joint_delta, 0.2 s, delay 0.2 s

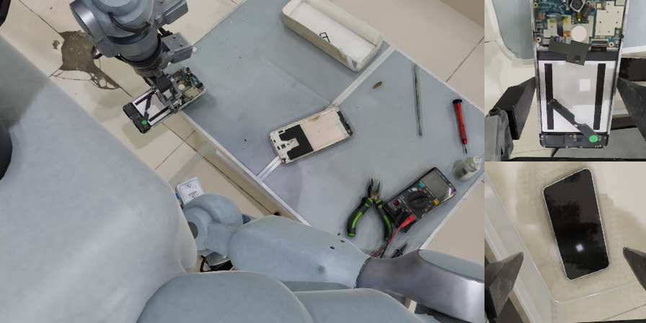R joints -11 57 -91 114 84 -41 45, 151 -33 107, 4 15 -99, 92 -38 -3, 91. L joints -21 -29 83 -132 -146 20 -69, 275 175 306, 7 -1 -100, -16 -99 0, 72. Camera 33 -239 1126, 28 24 -93, 66 -75 0

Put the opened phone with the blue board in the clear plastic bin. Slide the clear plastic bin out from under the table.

R588531411499446522418499 L498500502500500499501486
